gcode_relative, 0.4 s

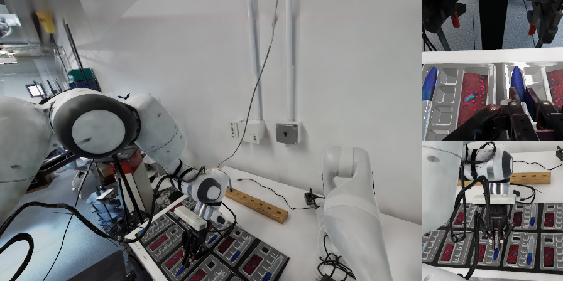R 384 57 40, -68 -11 -72, -17 99 0, 14. Camera 290 -402 644, 50 80 -34, 81 -57 -16

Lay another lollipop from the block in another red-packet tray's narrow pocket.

G91 G1 X0.0 Y-0.3 Z-0.1 A0.0 B0.0 C0.0 S0.0
